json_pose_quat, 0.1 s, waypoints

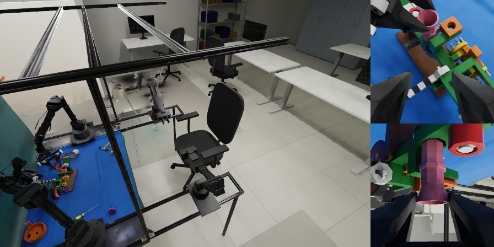R 123 -32 170, -34 64 -69, -87 -50 -3, 29. L 194 55 232, -53 -52 -67, -70 72 -1, 39. Camera -346 1033 1182, -32 -70 -63, -91 42 0
{"right": {"position": [0.123, -0.032, 0.170], "rotation": [0.210, -0.797, 0.456, 0.335], "gripper": 0.029}, "left": {"position": [0.194, 0.055, 0.232], "rotation": [0.374, 0.343, -0.847, 0.156], "gripper": 0.039}}

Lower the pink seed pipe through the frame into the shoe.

{"right": {"position": [0.123, -0.032, 0.151], "rotation": [0.200, -0.798, 0.461, 0.333], "gripper": 0.000}, "left": {"position": [0.193, 0.055, 0.233], "rotation": [0.375, 0.344, -0.847, 0.156]}}
